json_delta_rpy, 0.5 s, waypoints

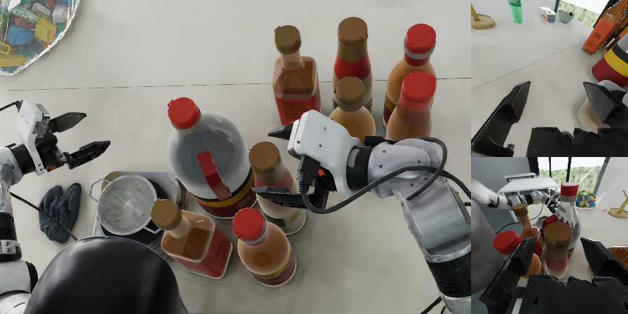R 248 -69 233, 14 94 -30, 99 -15 -2, 69. L 351 262 84, 65 -65 -41, -63 -75 19, 82. Camera 8 -181 840, 37 23 -90, 13 -97 -19

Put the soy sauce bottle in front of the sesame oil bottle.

{"right": {"position": {"x": 1.6, "y": 11.0, "z": -14.2}, "rotation": {"roll": -0.9, "pitch": -0.5, "yaw": 0.0}, "grip": 0.11}, "left": {"position": {"x": 0.0, "y": 0.0, "z": 0.1}}}
